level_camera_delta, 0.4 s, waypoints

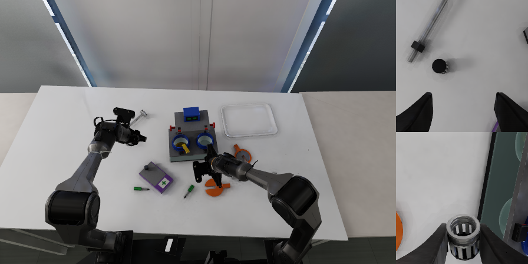R 56 904 426, -20 89 42, -23 -45 86, 29. L -264 795 499, -1 88 48, 98 11 -18, 60. Camera 960, 1 84 55, 100 -1 0

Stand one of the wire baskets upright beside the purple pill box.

R443500483496528551488 L451600558464493494492
